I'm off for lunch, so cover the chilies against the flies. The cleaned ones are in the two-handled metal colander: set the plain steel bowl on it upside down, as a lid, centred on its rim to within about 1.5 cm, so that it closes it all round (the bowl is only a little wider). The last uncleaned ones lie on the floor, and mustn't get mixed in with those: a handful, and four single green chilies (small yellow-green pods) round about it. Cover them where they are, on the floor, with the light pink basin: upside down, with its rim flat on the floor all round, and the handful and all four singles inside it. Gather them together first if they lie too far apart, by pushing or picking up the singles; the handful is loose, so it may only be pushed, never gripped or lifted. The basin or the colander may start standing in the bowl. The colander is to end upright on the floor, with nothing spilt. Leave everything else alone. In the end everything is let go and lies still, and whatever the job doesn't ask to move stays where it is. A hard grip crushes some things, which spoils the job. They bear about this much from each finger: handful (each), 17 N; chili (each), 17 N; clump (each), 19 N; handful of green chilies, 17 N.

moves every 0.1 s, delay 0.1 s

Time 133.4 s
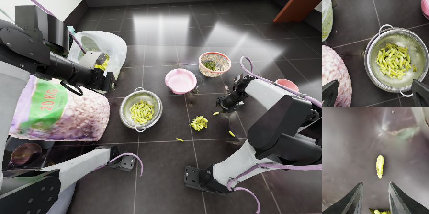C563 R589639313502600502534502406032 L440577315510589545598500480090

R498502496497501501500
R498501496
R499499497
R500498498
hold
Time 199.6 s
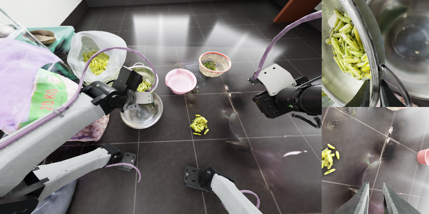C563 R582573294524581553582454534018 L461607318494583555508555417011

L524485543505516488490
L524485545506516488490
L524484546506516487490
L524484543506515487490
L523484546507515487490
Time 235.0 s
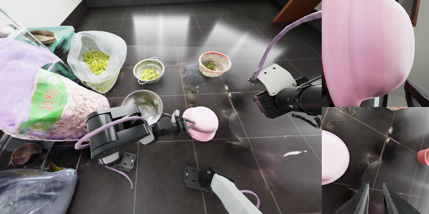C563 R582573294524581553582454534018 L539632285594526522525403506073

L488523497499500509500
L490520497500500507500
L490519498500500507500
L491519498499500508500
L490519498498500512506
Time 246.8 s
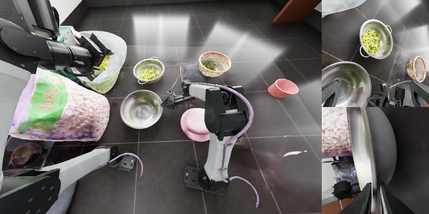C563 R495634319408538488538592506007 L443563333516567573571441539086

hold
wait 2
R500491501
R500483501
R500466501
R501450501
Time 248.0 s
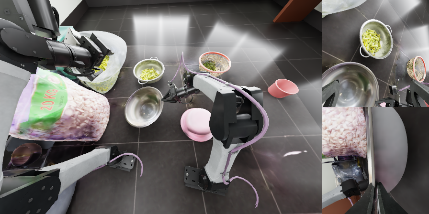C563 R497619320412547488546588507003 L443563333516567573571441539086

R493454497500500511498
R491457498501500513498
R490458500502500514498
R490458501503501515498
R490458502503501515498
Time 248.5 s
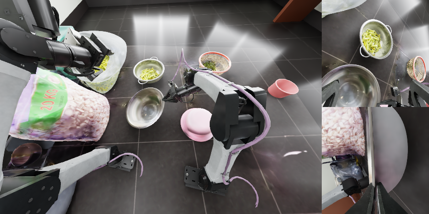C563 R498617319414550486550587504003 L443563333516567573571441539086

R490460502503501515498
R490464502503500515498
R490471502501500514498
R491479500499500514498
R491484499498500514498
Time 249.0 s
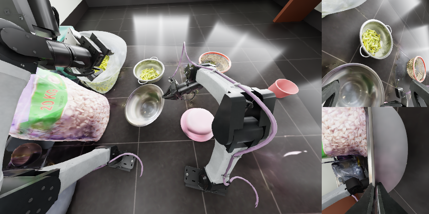C563 R498611320414550489549587508003 L443563333516567573571441539086

R492486499499500513498
R492487500499500512498
R493490500499500510498
R495492500499500509498
R495493500499500508498
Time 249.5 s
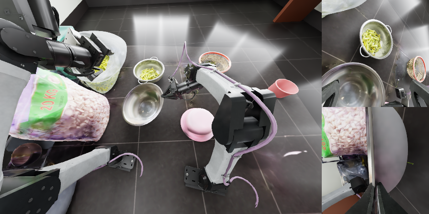C563 R497609320412545488545589507003 L443563333516567573571441539086

R495493500499500508498
R495493500499500507498
R496488499502499505498
R496484498504498502498
R497476497509497498498
R498469495513496494498
R500462494518494489498
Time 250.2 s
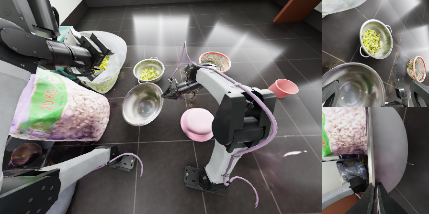C563 R497608319412546488545589510003 L443563333516567573571441539086

R501458494522493485498
R503460493523492483497
R505466493523493481497
R507473494523493480497
R509477496523494478497
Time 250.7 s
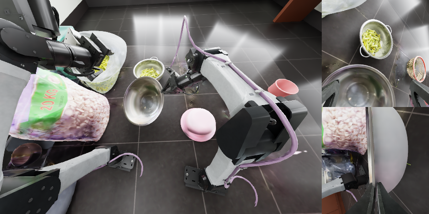C563 R497595317420559494554577533003 L443563333516567573571441539086

R511477500524494478497
R512476503526495477498
R514474507528495477498
R515473509530495477498
R516472513531495477497
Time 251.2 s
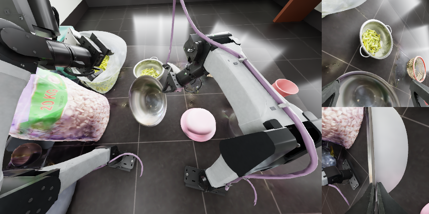C563 R499588314434575500564556552003 L443563333516567573571441539086

R517472516532496477497
R518471520533497476498
R519470523534498476498
R520466527536499475497
R520463530537499475498
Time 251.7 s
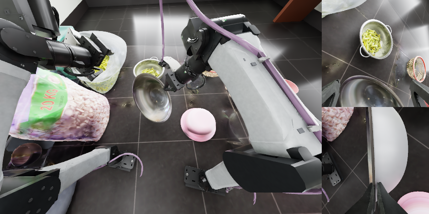C563 R501582312447584512565531569003 L443563333516567573571441539086

R521459534539500475497
R522456538540501476498
R522453541542502476497
R522449544544504476497
R521444549546505476497
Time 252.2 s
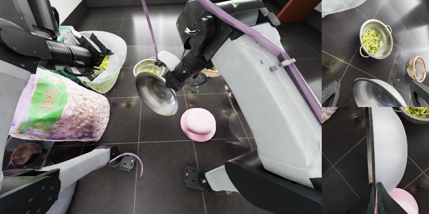C563 R503577313461588526560503580003 L443563333516567573571441539086

R519447549542506481497
R519442552544507482497
R519445550540509486497
R518439552543509485497
R518441549540510488497
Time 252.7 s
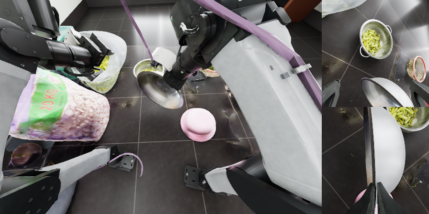C563 R504574315471588539552481583003 L443563333516567573571441539086

R517443546537511490497
R517436549542512488498
R517437548540512489497
R517438546539513491498
R518440544536514494498
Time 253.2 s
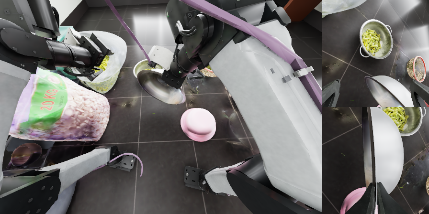C563 R504572318475585545546469583003 L443563333516567573571441539086

R519442542534515495497
R518435547540514491498
R517436547540514491498
R517438546538514493498
R518442544535514495498
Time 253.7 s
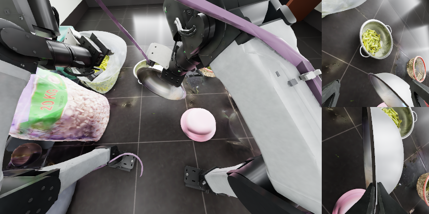C563 R503569319476582552543461581003 L443563333516567573571441539086

R518439547538514492498
R518442546536514492497
R518444545535515493498
R516438550540515491498
R517439548539515492498
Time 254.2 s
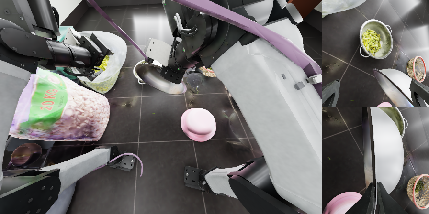C563 R503566322477578558540453579003 L443563333516567573571441539086

R517441546537516493498
R517436550541515492498
R518438546539516493498
R519439544537517495498
R520439540535518497498
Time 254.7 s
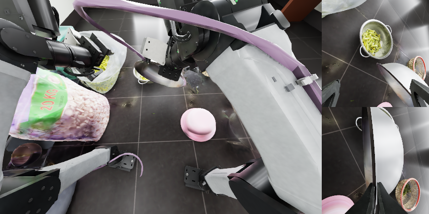C563 R501564326478573565532443575003 L443563333516567573571441539086

R521439538533519498498
R518435546539517495497
R518436545539517496497
R518437543537517497497
R519438539534518499497
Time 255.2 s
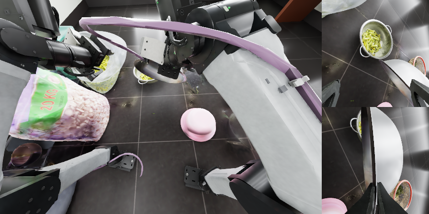C563 R500563328479569569529437572003 L443563333516567573571441539086

R516434544539517496497
R517436543538517497497
R517437541536518498497
R520437536534519500497
R521437534532519501497
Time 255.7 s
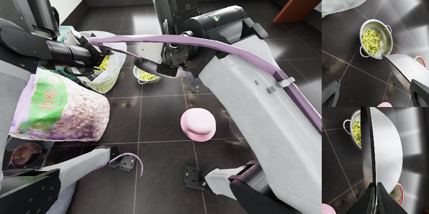C563 R499562331479565573524431568003 L443563333516567573571441539086

R517437544538517498497
R517438543537517499497
R518440540535517500497
R514438545539515498497
R514439542537516499497
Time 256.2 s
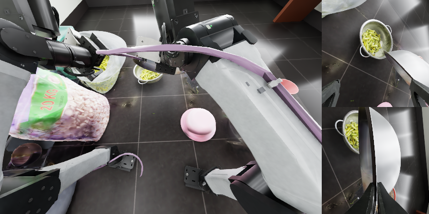C563 R498561335479559578520424562003 L443563333516567573571441539086

R510443550541514497497
R513441544538515499497
R509445551542513498497
R506452555545510496496
R503459561548508495496
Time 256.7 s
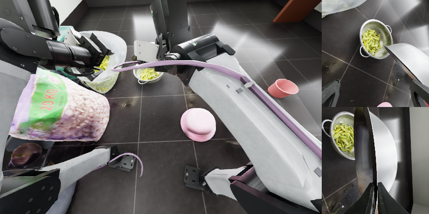C563 R494563343476547585508414550004 L443563333516567573571441539086

R507455554543510498496
R506458553543510498496
R507460550542510499496
R511460546540511500496
R515455542538512502496
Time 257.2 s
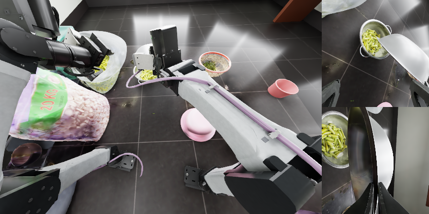C563 R488571351470536588495407536005 L443563333516567573571441539086

R517450538536513505495
R519446534535514506495
R519445531534515507495
R520448529532515508494
R520451528530516508494
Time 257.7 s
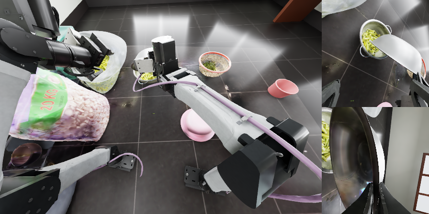C563 R486575356466528590488404525007 L443563333516567573571441539086

R521455527528516508494
R522461527526516507494
R523464525523516507494
R525467523521517508494
R526470521518517508494
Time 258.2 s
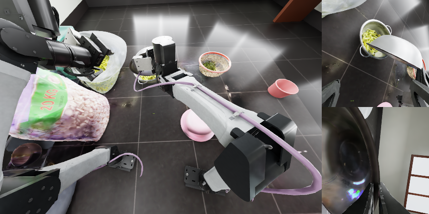C563 R484570359464517592489402513003 L443563333516567573571441539086

R526478520515517507500
R527504518505517503500
R527521518498517501500
R500500500500500500500
R500500500500500500500
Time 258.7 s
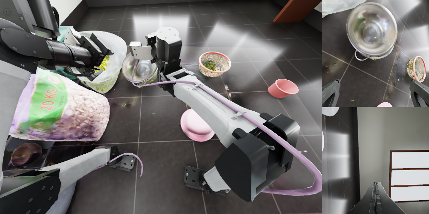C563 R485554360465493593499400492000 L443563333516567573571441539086

R499502500
R506502502499504500500
R507504503498506500500
R508505504498507500500
R509505504498508500500
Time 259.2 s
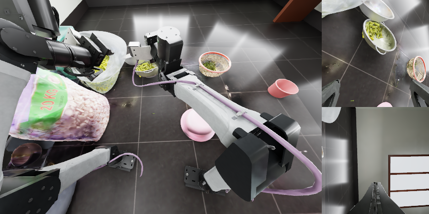C563 R483553359459492591500400491000 L443563333516567573571441539086

R509505504498508500500
R510505504498507500500
R509505504498507500500
R507505504498505500500
R505505502498504499500
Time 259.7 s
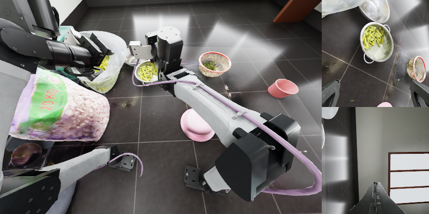C563 R485553360463492593499400491000 L443563333516567573571441539086

R502505501
R501505501
R499504500
R498503500
R498502500
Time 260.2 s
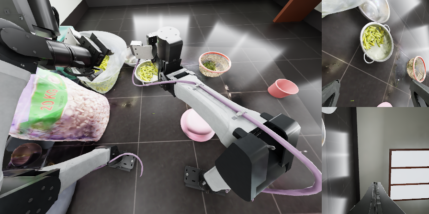C563 R486554360466493594499400492000 L443563333516567573571441539086

R498501500
hold
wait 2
R509499498497501501514 L501503502500503502500
R519499496494503502506 L503506504500505505500
R532497492491506504500 L505511507500509508500
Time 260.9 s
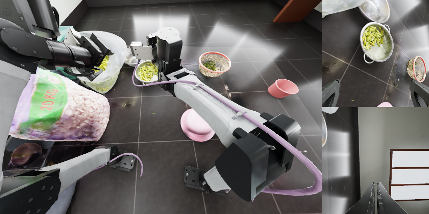C563 R486555360466495594498400494005 L443563333516567573572442538086

R544493487489508507500 L507515509500512511500
R550494485488509508505 L508517510500513512500
R550502483486510508507 L509518510500514513500
R547511483484511508506 L510518510501515513500
R546519482483511508500 L510518510501515514500
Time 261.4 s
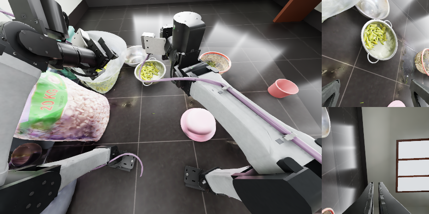C563 R501549356474502597503400503007 L445567335517569570582450529086

R535519487486509506500 L508514508501512511500
R537519486486509507500 L508514508501512511500
R539517485486510507500 L507515508502512511500
R545518481485511508500 L509518509501514513500
R536514484488509507500 L508516508501511510500
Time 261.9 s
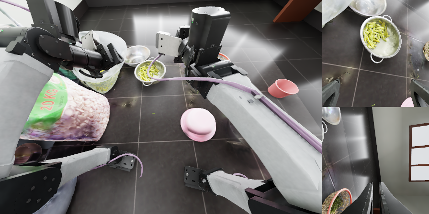C563 R515551351484516597511402517008 L447572338518571569591461517086

R536515482488510507506 L508515508501512511495
R536518482487510508506 L508516508501512511495
R543520479486512508500 L509517508501514513495
R536517483489510507500 L508516507501511510500
R535517481489510508500 L508517507501512511493
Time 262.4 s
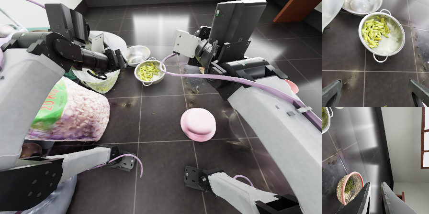C563 R530553345495526596520406527013 L449576340518572567596473504081

R535519480488510508500 L508516507502512511494
R541521477487512509500 L509518509502514512500
R533518481489510507500 L508516507501512510500
R531516479490509508506 L508516507501512511495
R532517478489510508506 L509516507501513511495
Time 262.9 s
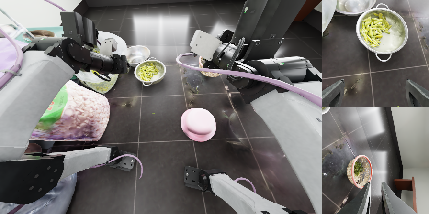C563 R545556338507538592531411534016 L451581343518574565598485490073

R537516475488511509500 L510519507501514512500
R530512479491509508500 L508517506501511510500
R527509477492509508500 L508518506501512510495
R528507475492509508500 L508517506501513511495
R533506472492511509500 L509518507502514512500
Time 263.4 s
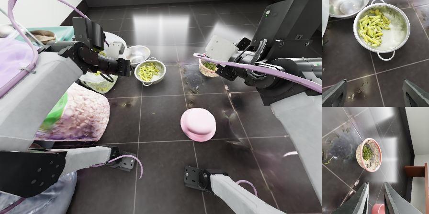C563 R558561331515549586540417540019 L452585345517575564597496478067

R527504477494509508500 L508517506501512510500
R524505475493509508506 L508517505501512510495
R524507473492510509506 L508517506501512511495
R529508468491512509500 L510519507501514512500
R523507474493510508500 L509518505501512510500
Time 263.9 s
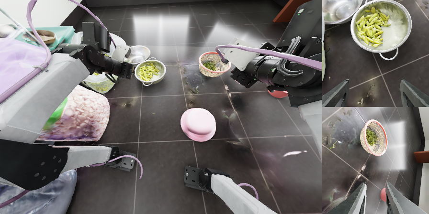C563 R571563323523558578551424540024 L454589347517576563593509465062

R520507471493509508500 L508518505501512511495
R519508468493509509500 L508518505501513511495
R524508463492512510500 L509519506501514513500
R517505471494509508500 L508517504501511510500
R512505472494508508505 L509520505501514512495
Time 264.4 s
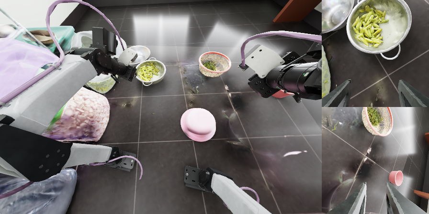C563 R583565312531566568562431539024 L456594349516577562585521452057

R510507471494508509505 L510523507502517514495
R507506476495507508500 L512527509502520517491
R503504484497505506500 L513530508502522519493
R497502492499502505500 L513529508502523520491
R496502496500501504500 L512527509503523520494
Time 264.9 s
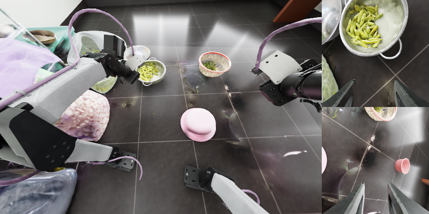C563 R588566304533572561568437537029 L459601352514579560569535437045

R497500497501500503500 L512527509503523520491
R497500498501500503500 L512527508503523520494
R497500498 L512528507503523520491
R498501498 L513527507503523520494
L513528507503523520490
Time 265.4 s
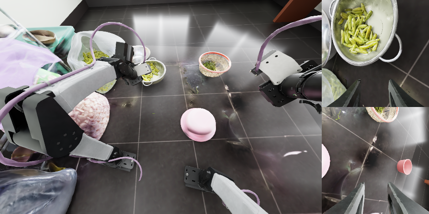C563 R586566303531572562570439537029 L462610356512580559540551424032

L513528507503523520493
L512527506502522518500
L511525505502520516500
L510521504502517514500
L508517501501512510500
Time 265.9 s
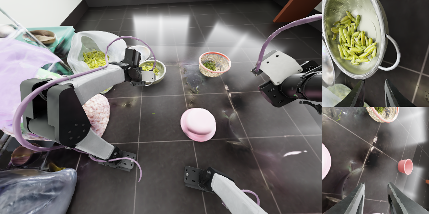C563 R586566303530572562570439537029 L466618360509580559505559420024

L507516500500509507500
L506516500499507506500
L506518500499507505500
L507519500498507505500
L508518500499507505500
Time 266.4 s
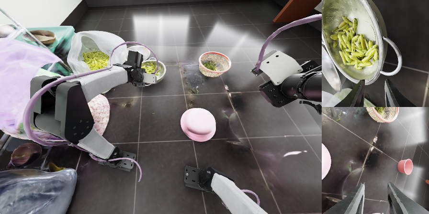C563 R586566303530572562570439537029 L467620362508580560494560421024

L507515499499505504500
L506512498499504503500
L505510496498503501500
L504510496
L504511495
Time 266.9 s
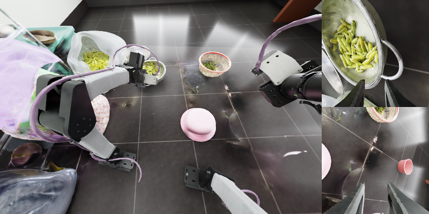C563 R586566303530572562570439537029 L468622362508579560490561421024

L504511495
L504510495
L504508496
L503504498
L502501499
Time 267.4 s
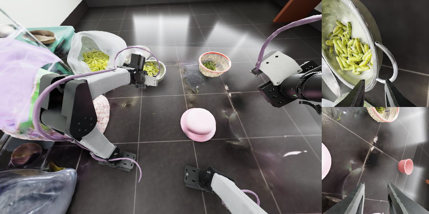C563 R586567303530573562570439537029 L468624361508581559489559420024

hold
hold
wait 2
L501506505500498500500
L502511509
L502510510
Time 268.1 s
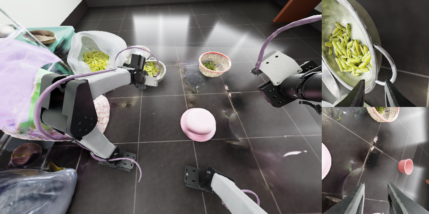C563 R586567303530573562570439537029 L469625362509581558488559420024

L501508512501497500500
L501502514503496499500
L501503513502496500500
L500502512502497500500
L499501511501497500500
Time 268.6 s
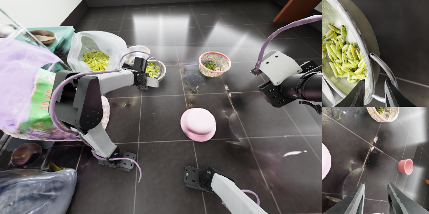C563 R586567303530573562570439537029 L470631364508581558489558420024

L499502510501497500500
L499503510
L498505509
L498504507
L497503505
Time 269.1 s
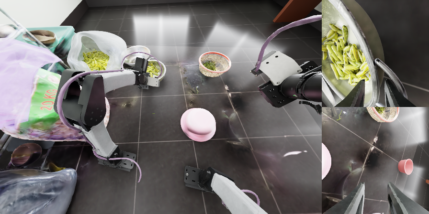C563 R586567303530573562570439537029 L470632367508580559489560421024

L497502503
L497502502
L498502502
L498502502
L498501501
